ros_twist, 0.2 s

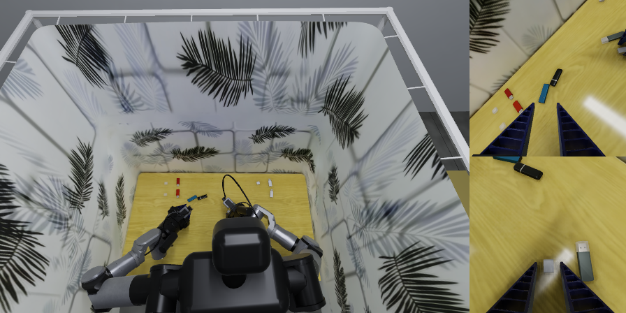R 399 -1 16, 45 44 -78, 70 -71 0, 34. L 400 211 118, 75 -41 -52, -65 -64 -42, 33. Camera -82 0 1422, 51 -4 -86, -7 -100 0

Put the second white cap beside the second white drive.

right_twist: {linear: {x: 0.004, y: -0.002, z: -0.013}, angular: {x: 0.00, y: 0.00, z: 0.00}}
right_gripper: {position: 0.034}
left_twist: {linear: {x: 0.000, y: 0.000, z: 0.000}, angular: {x: 0.00, y: 0.00, z: 0.00}}
left_gripper: {position: 0.035}
